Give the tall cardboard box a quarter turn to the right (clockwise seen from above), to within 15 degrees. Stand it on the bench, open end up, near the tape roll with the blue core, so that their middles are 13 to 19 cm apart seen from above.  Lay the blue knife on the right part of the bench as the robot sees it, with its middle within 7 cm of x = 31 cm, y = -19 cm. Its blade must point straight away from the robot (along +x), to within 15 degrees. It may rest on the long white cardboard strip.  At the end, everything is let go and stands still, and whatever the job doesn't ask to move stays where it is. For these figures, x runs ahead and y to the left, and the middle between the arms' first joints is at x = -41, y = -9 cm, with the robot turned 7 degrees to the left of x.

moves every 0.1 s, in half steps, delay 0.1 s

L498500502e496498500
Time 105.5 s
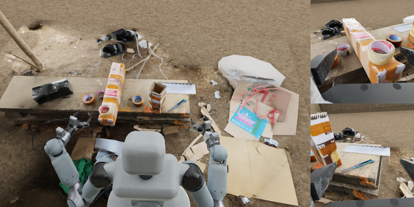C559 R574781393475525593597503525102e582791237 L381779397539525589591502460102e392800261

L494496503499500506500e488492501
L485492509501502514500e474484502
L477486512500502522500e461474505
L470484517500502526500e449464506
L466474521501504532500e441454507
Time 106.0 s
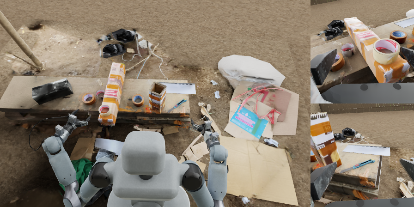C559 R574781393475525593597503525102e582791237 L377777400537529588590512458102e387796262

L463470527501506538500e433444512
L465460533502508542500e426434518
L468452539504510547500e424422523
L474444546504512551500e423412529
L483436553503514554500e424400537
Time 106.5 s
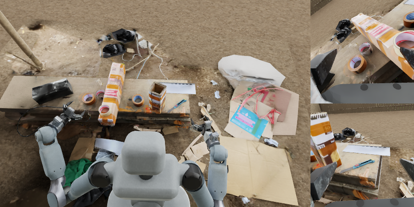C559 R574781393475525593597503525102e582791237 L370767408530539587576545453102e369779266

L495428560505518557500e428390546
L510426565507522559500e437382555
L526424573507526561500e446376563
L545424576507530561500e457370574
L565424578507532561500e471366582
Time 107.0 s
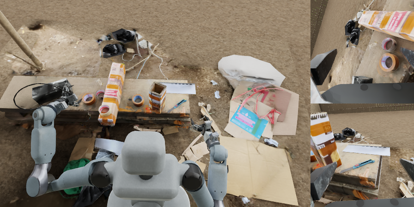C559 R574781393475525593597503525102e582791237 L372747425524548584532578446102e354751280

L585432578505534561500e484366589
L609438578505538561500e501366599
L630450576505542561500e517372604
L642462569505544559500e533374603
L659474560503546554500e549384605
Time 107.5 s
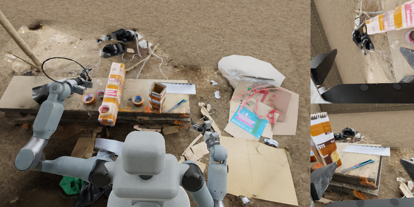C559 R574781393475525593597503525102e582791237 L399731444524556579468582452102e353717304

L668496549501548554500e563394606
L677508540501550552500e575404605
L680520526500550550500e587414602
L681534514498548548500e596426597
L679544502498546544500e602440589
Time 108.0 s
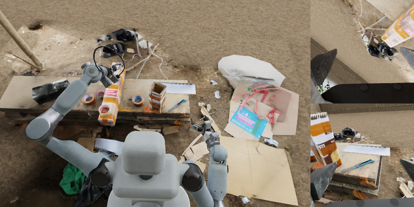C559 R574781393475525593597503525102e582791237 L444731454527567569419554479102e370692329

L672554489496546542500e605452582
L663560478497546538500e606462572
L651562471497542536500e605470564
L634564464495538534500e601478555
L622564461495536530500e596486547
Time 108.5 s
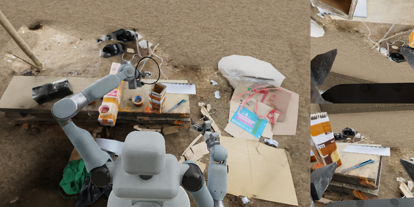C559 R574781393475525593597503525102e582791237 L485745449526579556403521515102e396681348

L606558461496532524500e587492538
L590554460496528522500e578496531
L573546464496524520500e566498524
L559538469497518514500e555500519
L542528480497512510500e537502511
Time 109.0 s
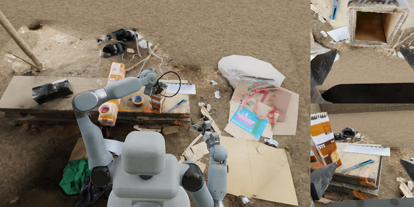C559 R574781393475525593597503525102e582791237 L509758439522585547408503539102e416679356

L523516488497508506500e521502508
L508506497e508502503
hold
hold
hold
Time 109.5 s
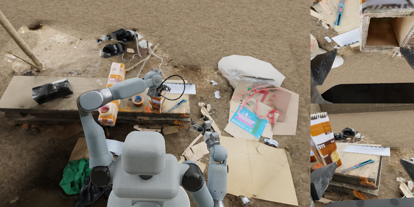C559 R574781393475525593597503525102e582791237 L513761437521587545410500543102e421679358

hold
L505516490498504502460
L510530479494506503460
L511544487494504503463
L510546501498502502482
L503532506500500500493
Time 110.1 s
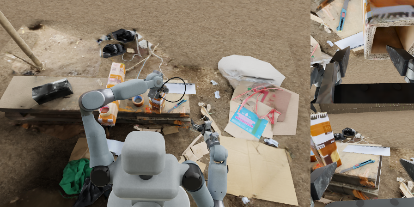C559 R574781393475525593597503525102e582791237 L515766435521588542411500546059e422680359

L504524504
L506522505
L504524504
L502520504
L504514504
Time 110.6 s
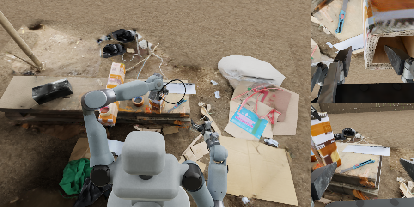C559 R574781393475525593597503525102e582791237 L515772436521588542411500546055e423684362

L504514502
L504514504
L504516504
L504512502
L502506500e497512506
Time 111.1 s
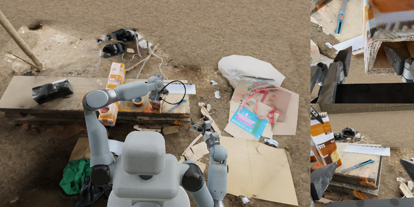C559 R574781393475525593597503525102e582791237 L516776437521588542411500546055e424685363

Le495510506
hold
hold
hold
hold
L500500500500500500460
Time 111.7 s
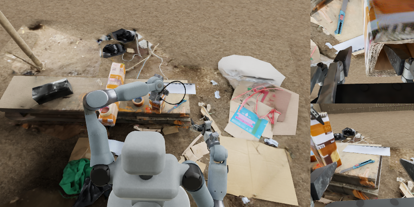C559 R574781393475525593597503525102e582791237 L516776437521588542411500546055e424687364

L500500500500500500460
L500500500500500500460
L500500500500500500474
L500500500500500500484
L500500500500500500484
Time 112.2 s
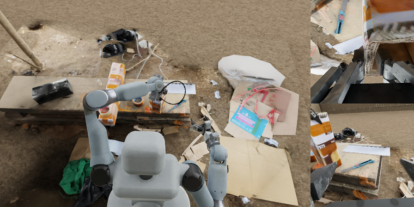C559 R574781393475525593597503525102e582791237 L516776437521588542411500546017e423687364

L500500500500500500484
L500484498500506500490
L498468498500510500490
L494464497500522498490
L492468495502534498490
L485484493500538498490
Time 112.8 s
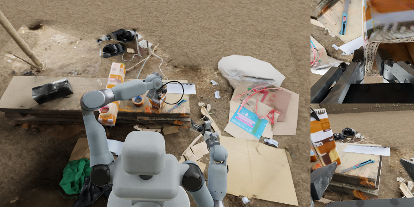C559 R574781393475525593597503525102e582791237 L515772436526588539418500557017e420686362

L487494487500538500490e510434459
L474492496504538504490
L474494498502536502490
L478496496500536500490e491490489
L480494498500538498490e499486490
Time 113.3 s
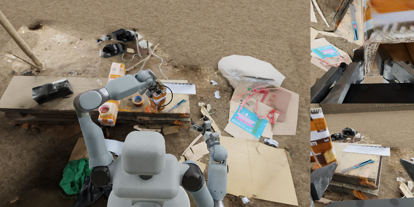C559 R574781393475525593597503525102e582791237 L512772433538589526444500583017e417679357

L480492500502538500490
L478494502502536500490
L480492502502538498490
L478496504500538498490e514498503
L478496504500536500490e518502506
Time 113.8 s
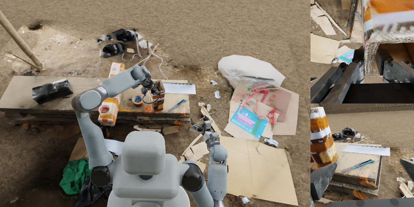C559 R574781393475525593597503525102e582791237 L507771431546588510477500597017e417679357

L475496506502536502490
L479494508502538498490
L477498508502538498490
L477498508500538500490
L479498510500538500490
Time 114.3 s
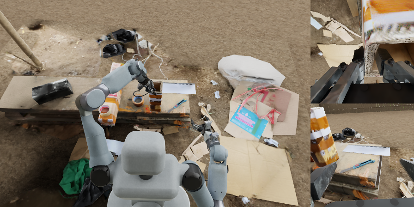C559 R574781393475525593597503525102e582791237 L501771430546588494513500599017e420683360

L481502514502536500490e515544529
L481506514502532498490e514544527
L495502510500522496490
L497506508502510500490
L500508504502506500490
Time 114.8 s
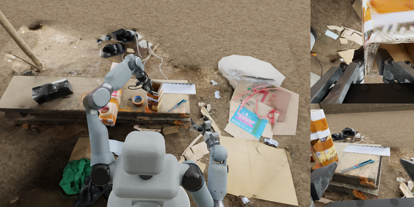C559 R574781393475525593597503525102e582791237 L497773432543588481539500592017e424691366

L500512500
L500514500500504500490
L500512500500506500490
L500508502e495516508
Le494510503
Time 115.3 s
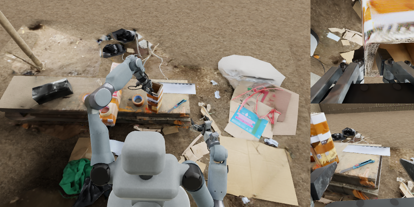C559 R574781393475525593597503525102e582791237 L497776432542589480543500590017e425693367

hold
hold
hold
L502500500500500498529
L502500500500500498529
L500500498500500500524
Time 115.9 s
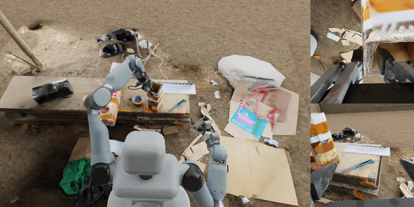C559 R574781393475525593597503525102e582791237 L497776432543588480543500590028e425694368

L500500498500500500508
hold
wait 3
L494480503
L490462505
L481436510
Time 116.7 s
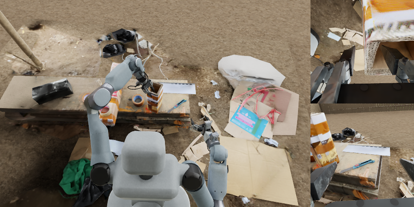C559 R574781393475525593597503525102e582791237 L496775432542588480543500590044e424693367

L477422512
L464426503502486500500
L453436492502474500500
L442450475500470500500
L445460465500470500500
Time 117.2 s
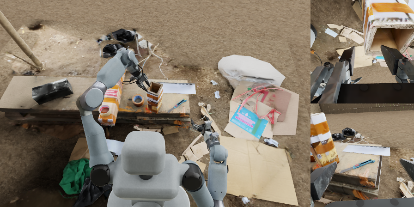C559 R574781393475525593597503525102e582791237 L487758432545588486531499595044e417685361

L445466461498470502500
L447464461498470502500
L470478475500484500500
L491494487e494484481
L502504496e508490497
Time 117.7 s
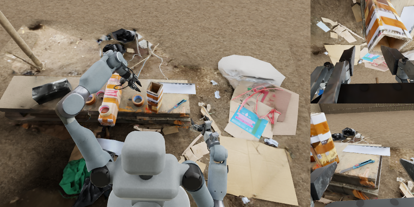C559 R574781393475525593597503525102e582791237 L476750426547588496509500600044e402676348

L498504500
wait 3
R500502500e504498500
R504508502498498498500e514492501
R508518505497494494500e528484502
R513528507495492490500e542474506
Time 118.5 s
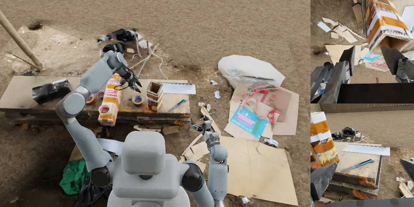C559 R574782393474526593597502526102e584789237 L476750425547588496510500600044e403675347

R519538508491490487500e554464507
R521546508489488485500e565454512
R529552511487486483500e573444517
R533558511486482481500e580434525
R539560514486480477500e583424534
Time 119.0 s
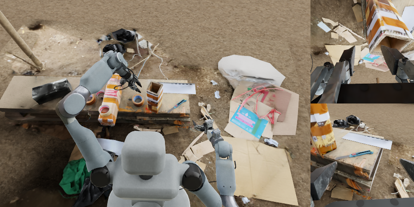C559 R579791396468537587592492537102e599778241 L476751426547588496510500600044e403675347

R543562516484480474500e584416544
R545562516482478474500e581408555
R549560518482474472500e578402567
R552558521483472470500e571398581
R552554525483472468500e562394594
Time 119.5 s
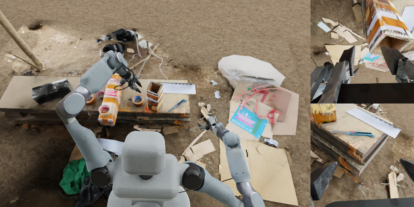C559 R588805400461555573578478558102e619756255 L476751426547588496510500600044e403675347

R550550529481470466500e551392607
R543544532481466466500e539396620
R539536540483464466500e524400631
R534532545483464466500e508406639
R521528552483462466500e491414648
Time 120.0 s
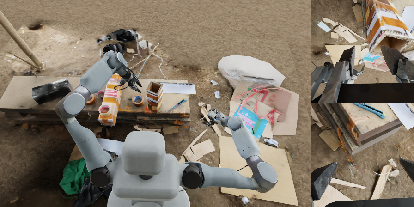C559 R597815409461576551548470582102e629730284 L476751426547588496510500600044e403675347

R515520556483462466500e475422648
R500516562485460467500e459436649
R488516563485458469500e445448648
R474512566487458471500e431458644
R462512567487460471500e420470635
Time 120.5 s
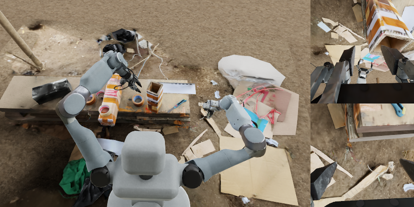C559 R595819423470592526506474596102e620713321 L476751426547588496510500600044e403675347

R450512564488460473500e413480625
R438510563490460475500e405490614
R433510558490462477500e403498602
R425512552492464479500e401506592
R421512547494466481500e403510578
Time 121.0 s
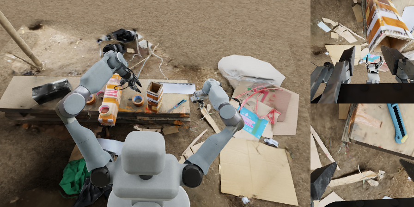C559 R579821439485598509466487593102e598709350 L476751426547588496510500600044e403675347

R422510539493468483500e408514566
R425510533493472485500e415516555
R431510526495474488500e424516543
R438508523497478490500e435514532
R452506516499484492500e450512524
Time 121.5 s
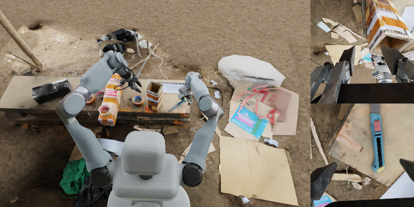C559 R559823447497600501442497581102e577712364 L476751426547588496510500600044e403675347

R465506511499488494500e465508515
R480504504498492498500e479506508
R492502501e492502503
hold
hold
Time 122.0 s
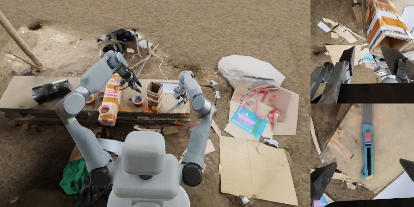C559 R553824449500600500436500577102e569713368 L476751426547588496510500600044e403675347

hold
hold
R498522504500500500460
R493538507500500500460
R494544503500498498460
R498536502500500498477
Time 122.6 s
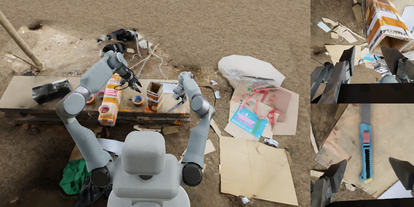C559 R552828450500600500435500576067e568716368 L476751426547588496510500600044e403675347

R500528500500500500490
R502524500e506526501
R502520500e508524501
R498516500
R500514500
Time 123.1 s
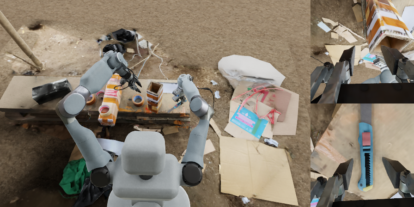C559 R552834450500600500435500576051e568721369 L476751426547588496510500600044e403675347

R500514500
R500516500
R498512500
R500506500
hold
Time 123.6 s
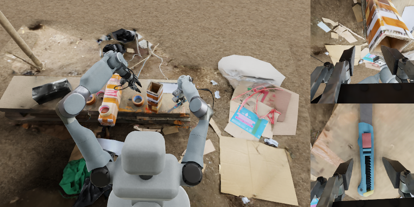C559 R552837450500600500435500576051e568724369 L476751426547588496510500600044e403675347

hold
hold
R500500500500500500460
R500500500500500500460
R500500500500500500460
R500500500500500500479
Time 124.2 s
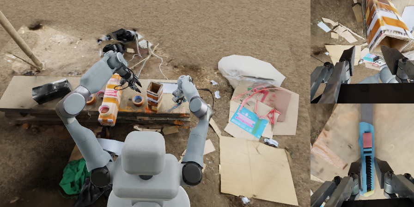C559 R552837450500600500435500576022e568723369 L476751426547588496510500600044e403675347

R500500500500500500480
R500500500500500500480
R502486498500504500490
R502472498498506500490
R508464497498520504490
R514466497497534506490
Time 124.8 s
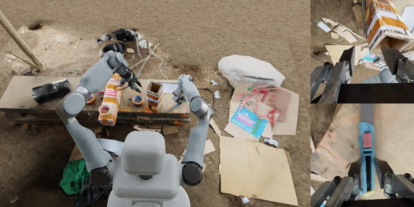C559 R552835449500600499439501579022e568722369 L476751426547588496510500600044e403675347

R521476492497538506490
R515482493497538506490
R511488493497538506490
R509490495499538506490
R507492495499538508490
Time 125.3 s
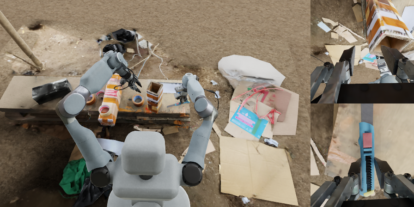C559 R556830447494600498469500595022e574720367 L476751426547588496510500600044e403675347

R505492494499538508490
R500492496499536508490
R498490498499536508490
R496490500499538508490
R494492499501538506490
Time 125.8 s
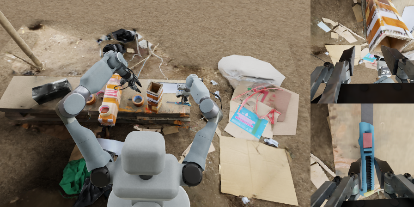C559 R557829446487599500503500600022e580719364 L476751426547588496510500600044e403675347

R492492501501536506490
R488492499501536508490
R488490503501536508490
R488492503501536508490
R486492505503538506490
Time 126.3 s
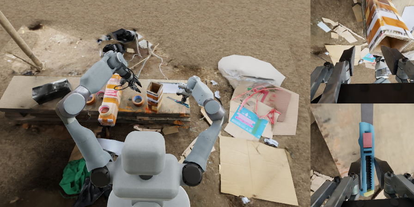C559 R555828447483598507537500593022e586718361 L476751426547588496510500600044e403675347

R486492505503538506490
R482490504503536508490e515484487
R481490506503536506490e509480491
R492494503504536502490
R488494505506536505490
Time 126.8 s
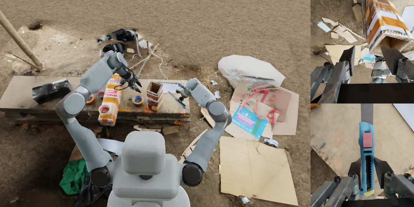C559 R552826449481597517567500575022e590716358 L476751426547588496510500600044e403675347

R494494503504534502490
R493494505504534502490
R493494507506536503490
R491494505504536502490e488474501
R490494505504536502490e482472502
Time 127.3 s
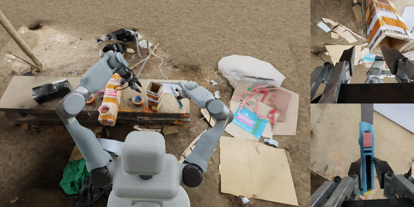C559 R549825452485595527588501548022e588708357 L476751426547588496510500600044e403675347

R491492511506536501490
R493494509506536501490
R489496509506536501490e475480508
R487498511506534501490e469480511
R493498511506534499490
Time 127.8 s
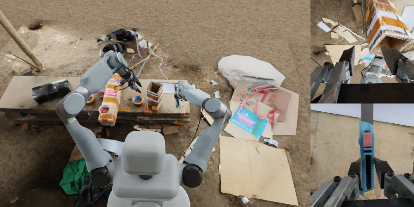C559 R547824455494593535599501515022e584705359 L476751426547588496510500600044e403675347

R497508512508536501490
R491516509508536501490
R492534503502522500490
R494538503500506500490e513554509
R501530506e526554502
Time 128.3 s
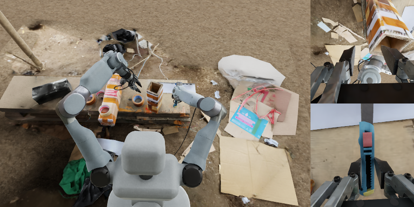C559 R546828457505591541599499489022e579707362 L476751426547588496510500600044e403675347

R498524504
R496524502
R496524500
R496522498e512534499
R496520498e516536497
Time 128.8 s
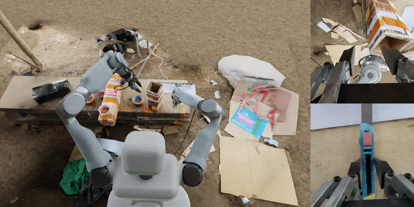C559 R547833459505591541599499488022e582715363 L476751426547588496510500600044e403675347

R496522496
R496522496
R498520496
R499514494
R499508494e506512499
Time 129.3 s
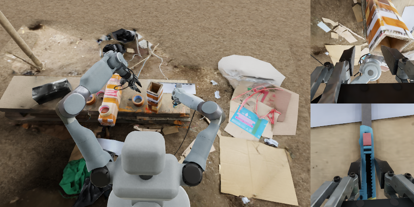C559 R547836460505591541599500488022e583720363 L476751426547588496510500600044e403675347

R499506494e506512499
R499506494
R498506496
R498504496
R498504496
R498504496
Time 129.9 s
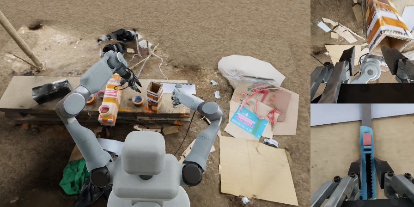C559 R547837459505591541599500488022e584721362 L476751426547588496510500600044e403675347

hold
hold
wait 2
R500500500500502500530
R500500500500502500530
R500498502500500500525
